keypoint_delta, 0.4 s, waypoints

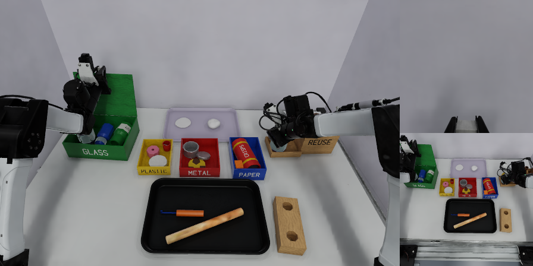R 287 592 683, -6 71 71, -83 36 -42, 60. L -350 421 824, 7 -28 96, 100 0 -7, 18. Camera 677, 1 66 75, 100 -1 0

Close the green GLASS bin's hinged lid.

R500500500465515482533486516 L493480428498598506507598506
